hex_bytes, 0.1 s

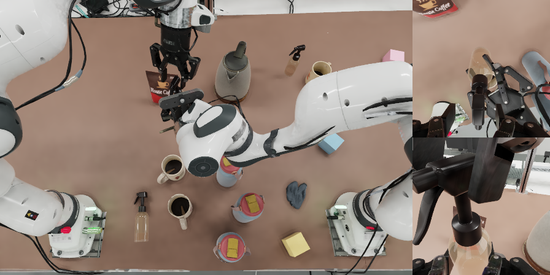R -104 755 427, -25 54 80, 95 0 30, 42. L -108 640 422, -16 92 -36, 92 0 -40, 55. Camera 1036, -2 93 36, 100 2 0

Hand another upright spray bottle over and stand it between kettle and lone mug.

800800800800800800F8C7F77A277A8008008005DB
